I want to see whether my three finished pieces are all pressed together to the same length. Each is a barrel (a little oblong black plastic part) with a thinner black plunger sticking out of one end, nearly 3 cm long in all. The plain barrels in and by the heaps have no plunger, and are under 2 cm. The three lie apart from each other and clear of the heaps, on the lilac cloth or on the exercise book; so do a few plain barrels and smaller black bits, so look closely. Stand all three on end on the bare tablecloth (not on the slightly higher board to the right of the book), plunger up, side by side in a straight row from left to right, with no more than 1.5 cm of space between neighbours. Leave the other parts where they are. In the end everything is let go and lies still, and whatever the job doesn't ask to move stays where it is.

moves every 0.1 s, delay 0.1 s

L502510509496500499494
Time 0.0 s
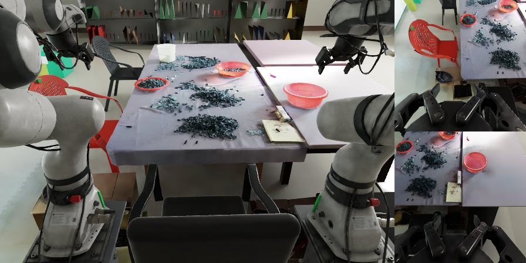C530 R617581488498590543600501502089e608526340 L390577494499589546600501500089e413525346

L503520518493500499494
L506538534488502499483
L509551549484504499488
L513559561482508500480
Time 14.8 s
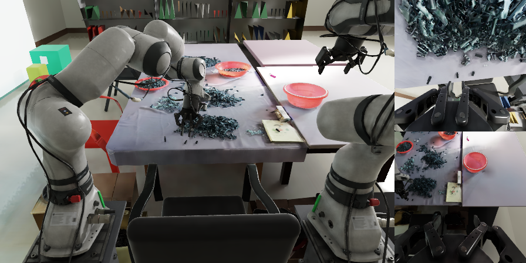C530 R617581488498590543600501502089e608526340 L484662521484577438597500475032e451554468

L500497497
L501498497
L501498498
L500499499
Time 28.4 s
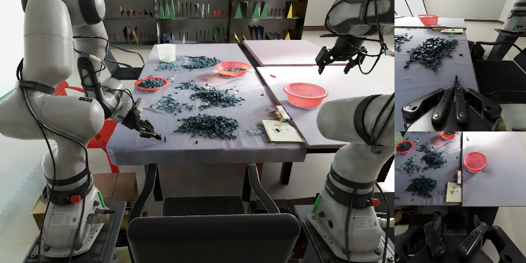C530 R617581488498590543600501502089e608526340 L454666523579562501502498400005e405521463

L502509502502500503495
L502507502502500503495e496502502
L501505501502501502495e495501501
L500504501502501502495
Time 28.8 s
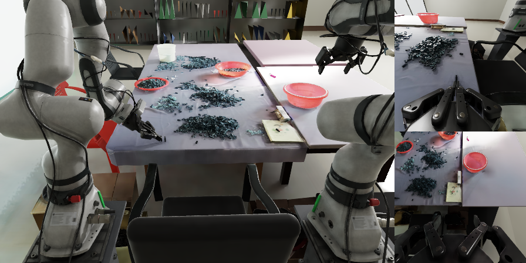C530 R617581488498590543600501502089e608526340 L456668523578562501503498400005e405522464

L498503501
L497503501502500502495
L498502500
L498501499
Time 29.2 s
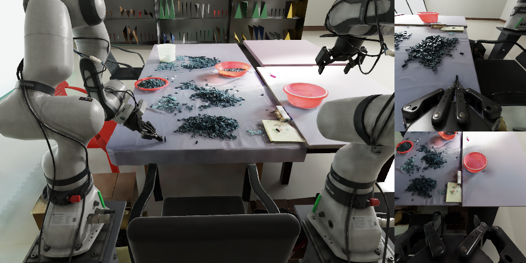C530 R617581488498590543600501502089e608526340 L456668523577563502503498400005e404522464

L499501498
L499500498
L499500498
L500500497
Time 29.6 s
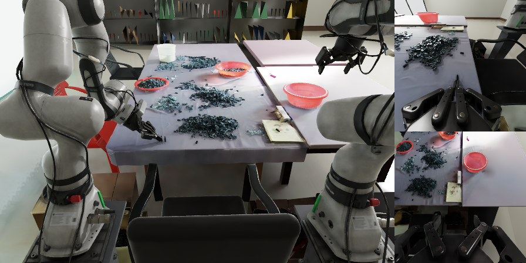C530 R617581488498590543600501502089e608526340 L455668524577563502503500400005e404522464

L500500497
L499500497
L500500497
L500500497
L500500497
L499500498
L500500498
L500500498
L499500498
R498507505493502499495 L500499498500500500527
R496515510487504499495 L500499499500500500527
R491527519475508499487 L500498500500500500525
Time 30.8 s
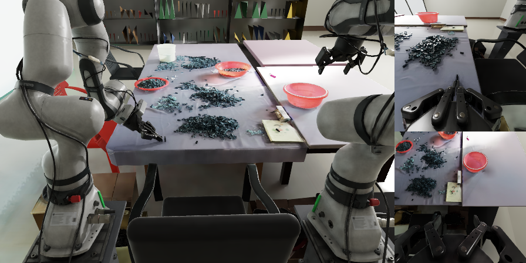C530 R617582488499591542600501502086e608524342 L455668523577564502503500400011e404522464

R487535528466512500491 L500496503501500500516
R484541537460516502484 L496490506501500500508
R482544544458518504492 L491485506
R482546547458522507486 L482474505
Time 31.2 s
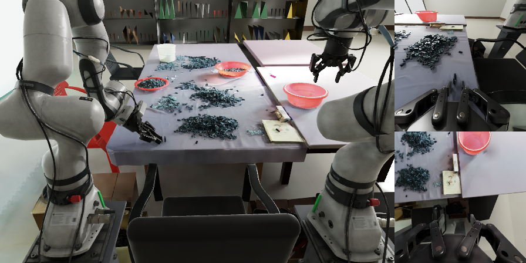C530 R613592493501599511599500488066e607508368 L455669522577564501502499400032e403521463

R482546548460525508493 L473465504
R482544546463528510488 L470449503
R482542544467530511494 L471435500
R484538542471533513490 L463436497498499497500
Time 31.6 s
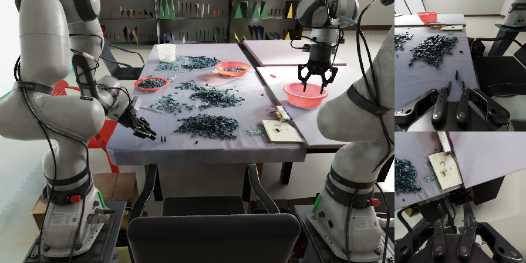C530 R609605502491597479594501466056e606499402 L448663523576565502502501400033e402518459

R487535539475535513495 L454442493498499498500
R488531537479538513492 L455458492498499498500
R487529534482539513500 L460471492498499497500
R487526531486540512495 L477481494497499497500
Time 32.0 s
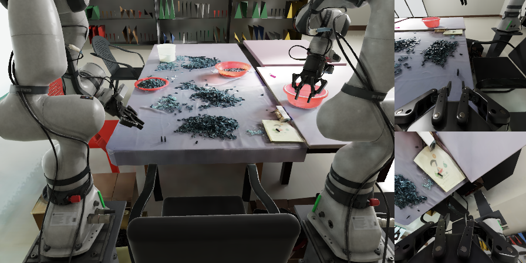C530 R605617513468588465576502435046e608504430 L434649522576565503502502400033e399511449

R486523528488541511500 L491488497497500497500
R487521526492542509500 L500490500498500498500
R488520526494543507500 L503490501498500498500
R488520522496544505500 L503490502498500498500
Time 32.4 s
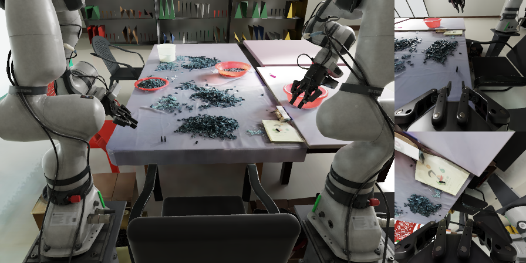C530 R601627523443579477539502408042e611509440 L430648521576565503503502400033e398510447

R488519517497545504500 L503490502
R489518513498545502500 L502490503
R489516509498545501500 L501492503
R489513507498545501500 L500495504
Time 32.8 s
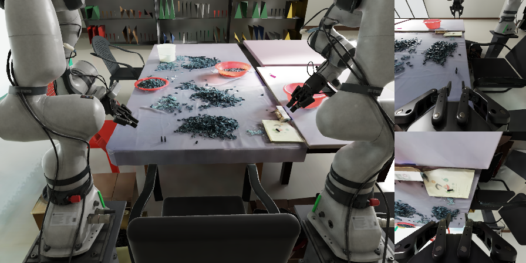C530 R600635531436577504496501400042e611509440 L431646520577564502503500400033e398509446

R487511505498545501500 L499498503
R487511505498545501500 L500501502e495502502
R487512504498545500500 L500502501
R489514504498544500500 L500502501
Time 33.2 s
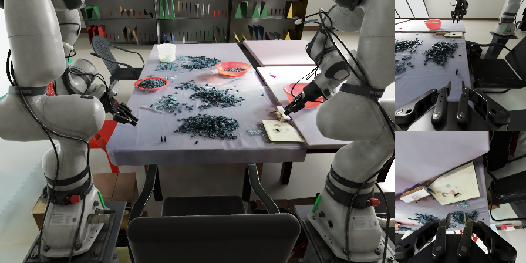C530 R598640536442576529458502409042e608507437 L431645521577564502502500400033e398509446

R490516503498544501500 L499503502
R491519504498543501500 L498503502
R493523506498542501500 L498504502
R495528507498537500500 L499504502
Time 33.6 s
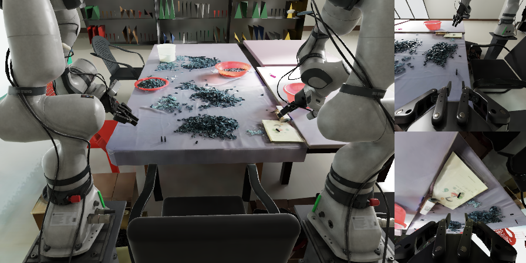C530 R595645539460576551421501438042e603507437 L431644521577563502502500400033e397509445

R497531509498533500500 L499504502
R499531511499524500500 L500504501
R502531511499517499500 L500503501
R506522509499510498500
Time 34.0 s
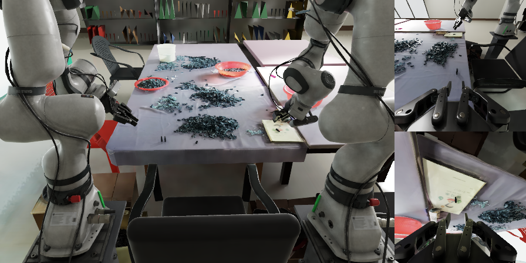C530 R592654541478576561405499468042e599511443 L431645521577564502503500400033e397509446

R506513507499506498500
R504505505499503498500
R503500503
R502498502
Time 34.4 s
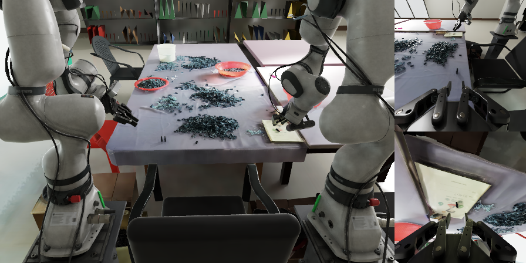C530 R594658542481577561404499471042e597513447 L431646521577564502503500400033e396509446

R501498501
hold
hold
hold
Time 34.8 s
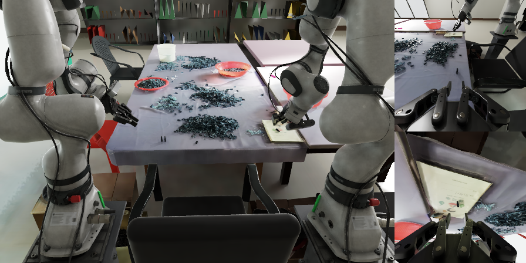C530 R594657542482577561404500472042e597513447 L431646521577564502503500400033e396509446

hold
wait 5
R500504499500499500493
R501507498500498501493
R501512498500497501489
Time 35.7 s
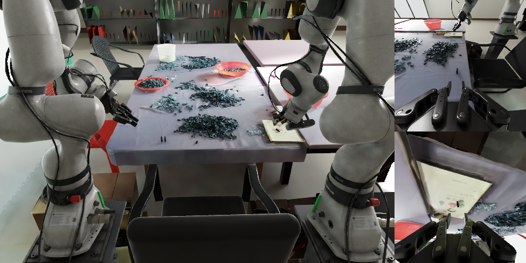C530 R594657542483577561404500472038e597514448 L431646521577564502503500400033e396509446

R501516498501496501494
R501514499501496501495
R501514499501496501500
R501512500501497501500
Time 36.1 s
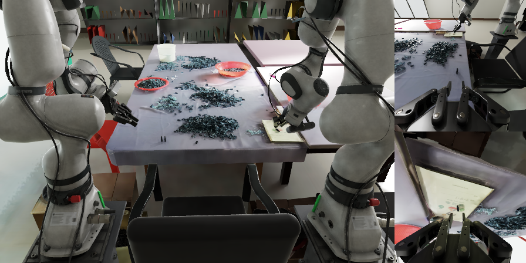C530 R594661541482578560404501471029e596515450 L431646521577564502503500400033e396509446

R500511501501497501500
R500510501501497502500
R499510502502497502500
R499510502502497502500
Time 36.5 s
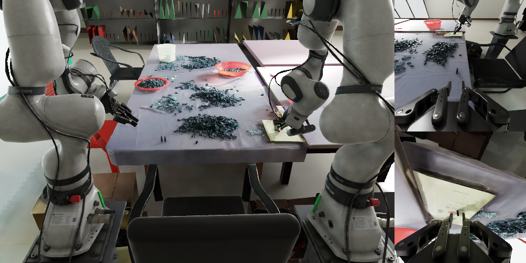C530 R595664541482578560405501470029e596516451 L431646521577564502503500400033e396509446

R499508502501498501500
R499505502
R499504502
R499504502
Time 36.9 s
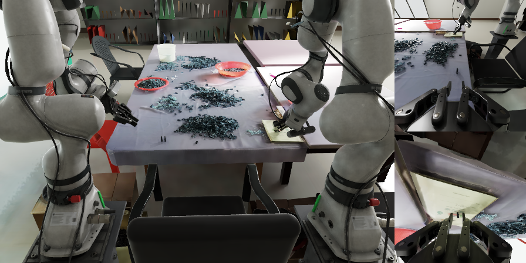C530 R594665541481577560405501469029e596517452 L430646521577564502503500400033e396509446

R499504501
R499504501
R500504501
R500504500
R500503499
R500503498
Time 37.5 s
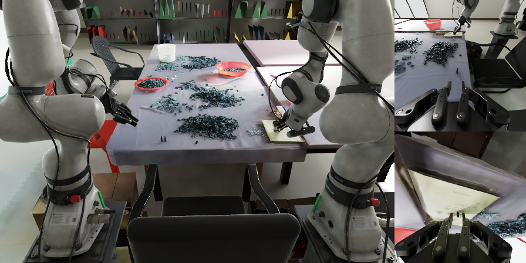C530 R594665542480577561405501469029e596517452 L430646521577564502503500400033e396509446

R500503498
R500503498500499501471
R500503498500499501471
R501504497499500500473
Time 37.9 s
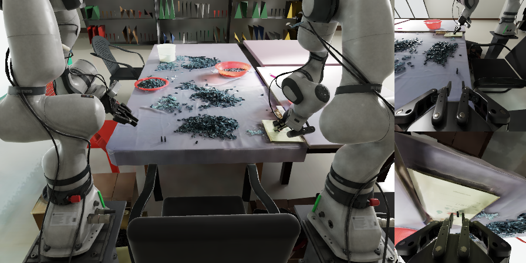C530 R594665542480576561405501468022e596517452 L430646521577564502503500400033e396509446

R502504496499500500483
R502504496499500500493
R502504496499500500495
R502504496499500500495
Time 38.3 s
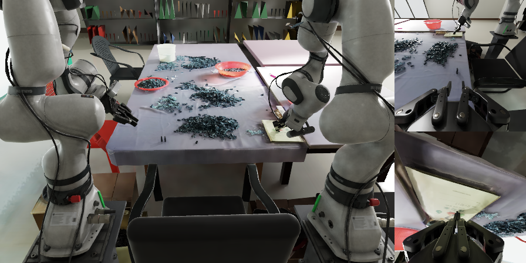C530 R594665542479576562405500468006e597517452 L430646521577564502503500400033e396509446

R502504496499500500495
R502504496
R502504496
R502504496
R502504496
R502497496
R502490496
R496479494497489499495
R494477494496488499495
R489466493495482499495
R489464494497484499495
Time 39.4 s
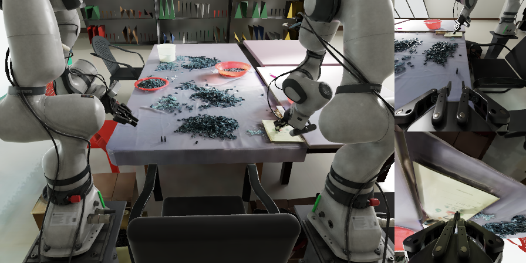C530 R593664542472578556411501455006e598516451 L430646521577564502502500400033e396509446

R485464493496478498495
R487471490497482498495
R482473487496474498495
R476474485495466497495
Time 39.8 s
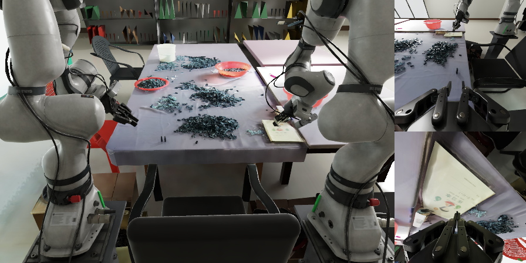C530 R589658543463581545424502435006e601514448 L430646521577564502502500400033e397509446

R473474485494459496495
R472475485495456495495
R473475488496456494495
R474477491497456493495
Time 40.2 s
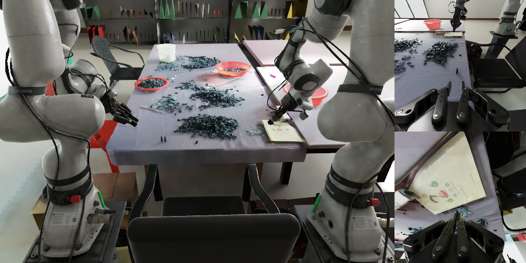C530 R582655539453585523457500410006e602513447 L430646521577564502502500400033e397509446

R475479494498455493495
R474482496499455492495
R473486498501454492495
R473490500502453492495
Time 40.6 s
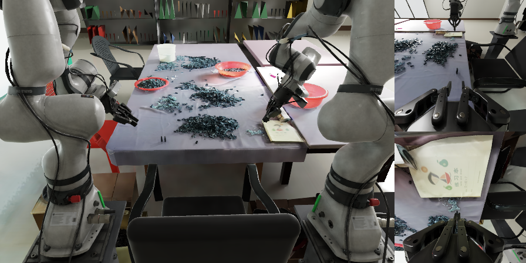C530 R574650535456590495510499401006e601514448 L430646521577564502502500400033e397509446

R474492501503452492495
R474492502504452492495
R474492502505452493495
R472491502506452494495
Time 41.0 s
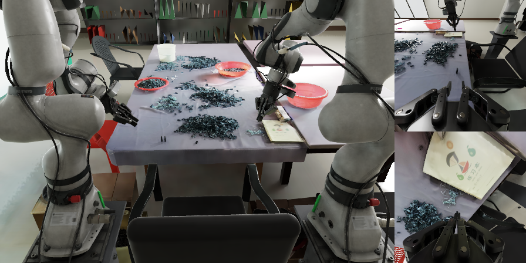C530 R567649534471593479557499418006e596516451 L430646521577564502502500400033e397509446

R471490502507451495495
R470490501508451495495
R469489501509451496495
R468489500510451497495
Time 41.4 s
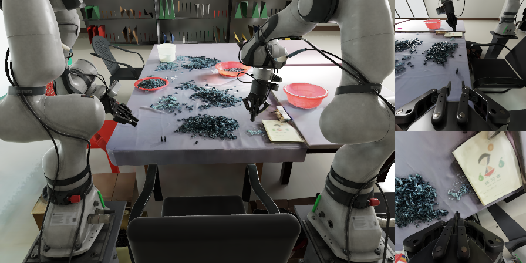C530 R559649533489596476589499455006e592518452 L430646521577564502502500400033e397509446

R467489499511451498495
R466489500512451500495
R465489501514452501495
R463489500515452503495
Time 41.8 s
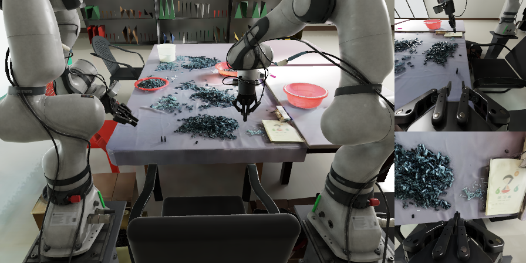C530 R550648533501598482600500504006e588518451 L430646521577564502502500400033e397509446

R463488496515452504495
R461487493516452507495
R460485491516452508495
R458484489517452511495
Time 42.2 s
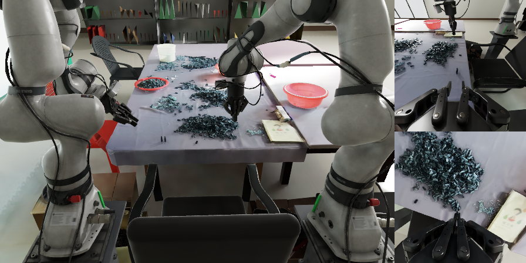C530 R538649534501600496586502551006e586517449 L430646521577564502502500400033e397509446

R456484488517453513495
R451486487516454516495
R447487486516456519495
R436489486515460525495
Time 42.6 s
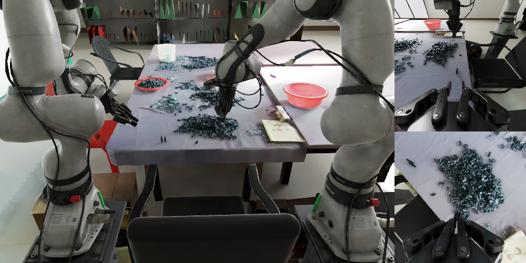C530 R522649531485599507552502585006e587516449 L430646521577564502502500400033e397509446

R428492486515464529495
R421499488513470533495
R417506490511475535495
R415516493508479535495
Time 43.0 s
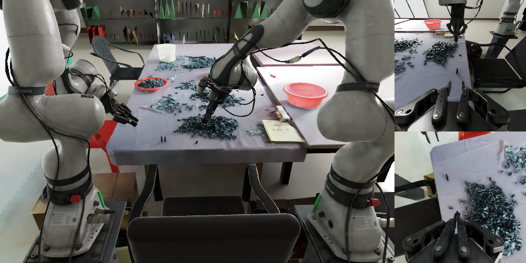C530 R503648526458590507522502598006e593521455 L430646521577564502502500400033e397509446

R414523496506481536495
R424530502503487531495
R434534507502491526495
R453532510502496517495
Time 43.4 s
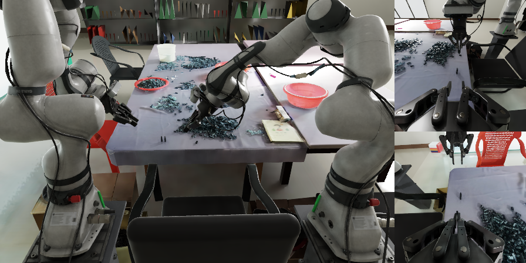C530 R480658521430571498499502600005e603544473 L430646521577564502503500400033e397509446

R465526510502498511495
R477512509503500507495
R484500508503500504495
R488492506504500502495
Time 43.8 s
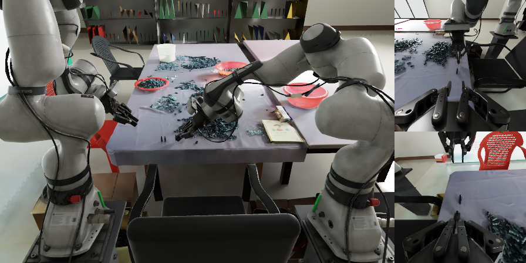C530 R473667523424564496498503600005e604561480 L431645521577564502503500400033e397509446

R492490504504500500495
R494491503504500500495
R495493502503500499495
R496495501
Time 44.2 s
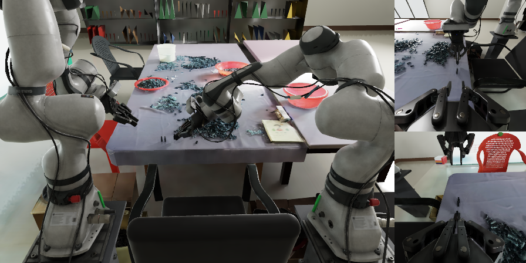C530 R472666524423563497498502600005e604562480 L431645521577564502503500400033e397509446

R498497500
R501498500
R503499500
R505500500
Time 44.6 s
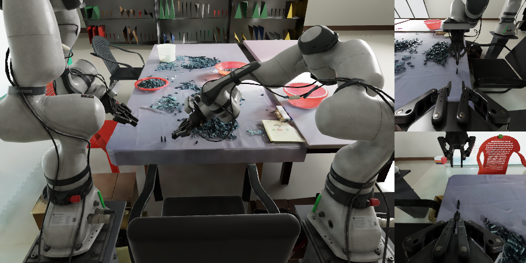C530 R470664524423563498497500600005e603562480 L431645521577564502503500400033e397509446

R505501500
R504502499
R504503497
R502502496
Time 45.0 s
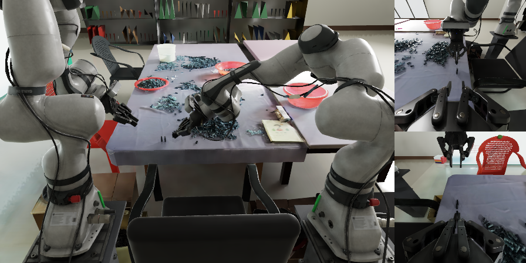C530 R471664525423564499498499600005e603561480 L431645521577564502503500400033e397509446

R501501496
R500500497
hold
hold
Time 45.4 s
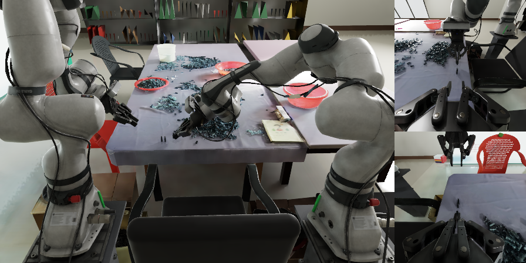C530 R471664524424564498498500600005e603561480 L431645521577564502503500400033e397509446

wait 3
R497501500
R494502499
R490504499
R487506499
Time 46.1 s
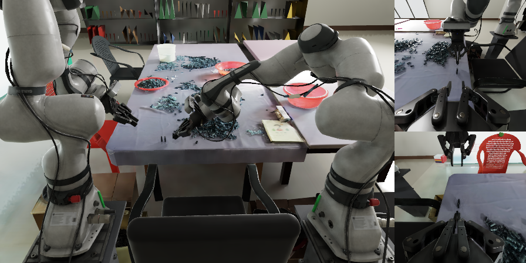C530 R471665523424565498498500600005e602560480 L431645521577564502503500400033e397509446

R487505501
R487506504
R488507506
R488508506
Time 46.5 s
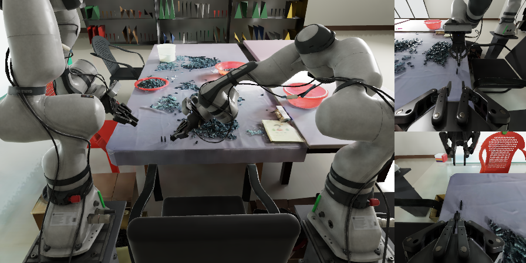C530 R468666521424565497496501600005e600561480 L431645521577564502503500400033e397509446

R489508506
R489509506
R490510506
R491509506500501503495
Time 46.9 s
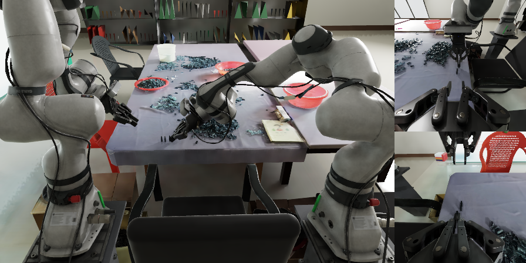C530 R467667521425566497496500600005e598561480 L431645521577564502503500400033e397509446

R492508506500501503495
R493507506500501503495
R493506506500501503495
R493506506500501503495
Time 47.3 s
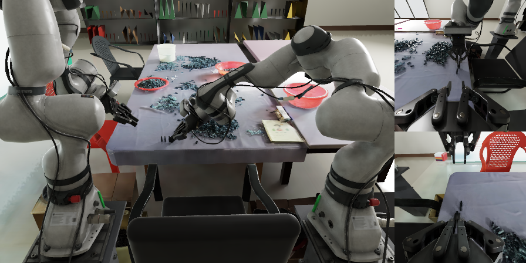C530 R466668521425566497496500600005e597562480 L431645521577564502503500400033e397509446

R493506506500501503495
R493505505
R494504503
R496504501
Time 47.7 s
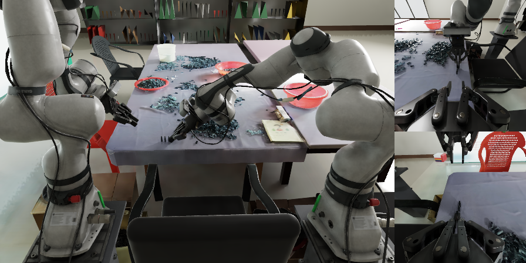C530 R466668523424565498498501600005e597563480 L431645521577564502503500400033e397509446

R496504500
R497504500
R498504500
R499504499
